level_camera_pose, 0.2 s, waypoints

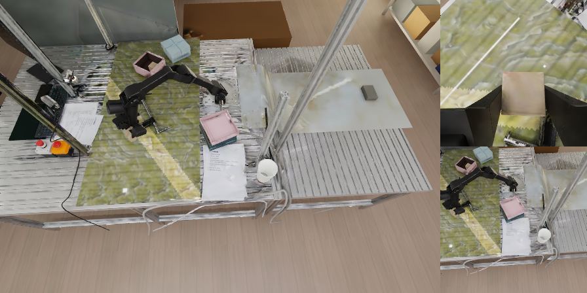R -462 967 569, -30 89 -33, -70 3 71, 45. Camera 1084, 0 89 45, 100 0 0
R384742392470589467430503571045

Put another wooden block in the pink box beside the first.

R368741422462590478453502588000
